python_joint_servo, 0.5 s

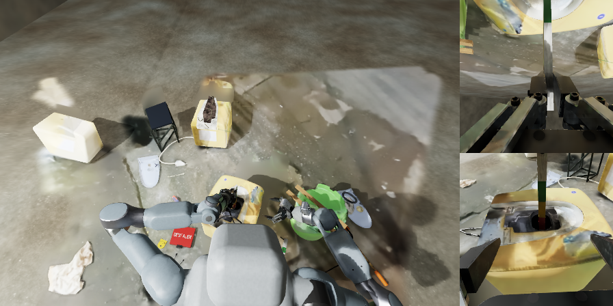R joints -76 30 34 117 38 -22 -50, 395 -143 443, 36 81 -46, 91 -41 0, 100. L joints -17 -37 62 -132 71 -20 57, 469 20 484, 68 -38 -62, 48 88 -1, 9. Camera -57 26 1475, 62 3 -79, 4 -100 -1
right.servo_j([-1.329, 0.528, 0.595, 2.048, 0.656, -0.380, -0.868])
right.gripper.move(0.100)
left.servo_j([-0.304, -0.648, 1.085, -2.308, 1.231, -0.353, 0.999])
left.gripper.move(0.009)

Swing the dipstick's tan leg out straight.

right.servo_j([-1.335, 0.513, 0.590, 2.049, 0.670, -0.368, -0.852])
right.gripper.move(0.101)
left.servo_j([-0.552, -0.655, 0.899, -2.313, 0.795, -0.504, 1.128])
left.gripper.move(0.000)
